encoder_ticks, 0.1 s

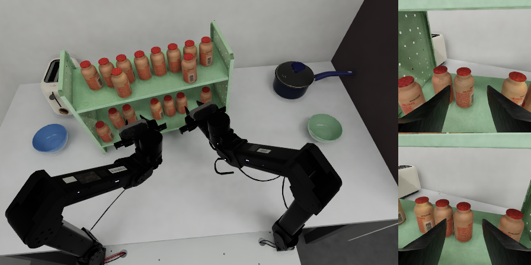R joints 36 92 50 37 11 -1, 421 -43 182, 90 43 -13, 43 -90 0, 44. L joints -44 90 45 32 -65 -12, 380 154 183, 92 36 -12, 36 -93 -1, 43. Camera -118 -33 843, 54 -3 -84, -9 -100 -2
2453,3094,2614,2472,2170,2040,44,1551,3071,2557,2413,1313,1907,43

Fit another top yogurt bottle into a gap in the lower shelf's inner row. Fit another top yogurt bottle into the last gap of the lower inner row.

2510,2960,2623,2323,2292,2056,43,1489,2949,2589,2242,1286,1896,43
